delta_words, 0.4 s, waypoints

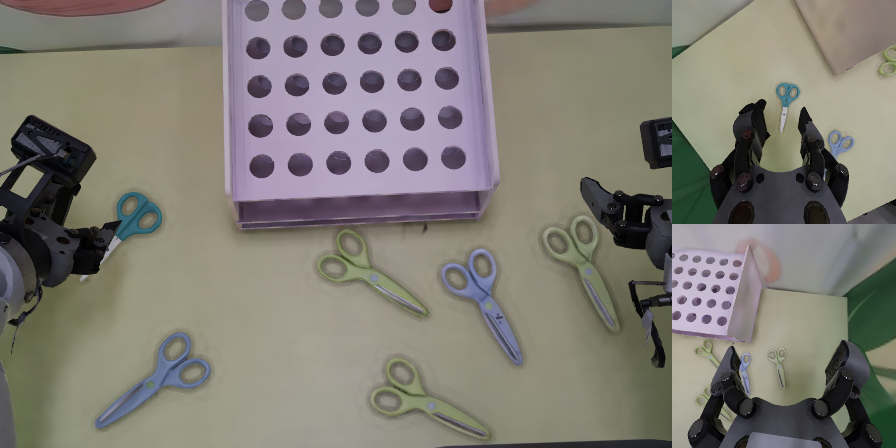R 287 822 272, -12 58 81, 99 -3 17, 121. L -251 931 255, 28 79 54, 88 1 -47, 42. Camera 1037, 0 97 26, 100 0 0

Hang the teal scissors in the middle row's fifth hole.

L right 5 down 77 away 3 tipnear 9 cw 6 tipleft 4 close 1
